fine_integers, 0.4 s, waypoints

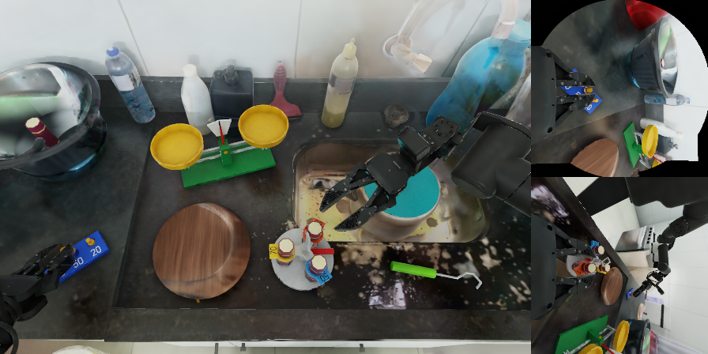R 389 32 105, -46 77 -44, 85 52 3, 41. L 343 571 47, 78 -4 -62, -5 -100 0, 19. Camera 140 162 691, 50 -1 -87, -1 -100 0
38904,3169,10521,-10016,-18350,-6704,4120,34256,57074,4722,28105,-708,13581,1856

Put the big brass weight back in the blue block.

38903,3190,10524,-10004,-18351,-6708,4196,34187,57086,4060,28086,-727,13622,528
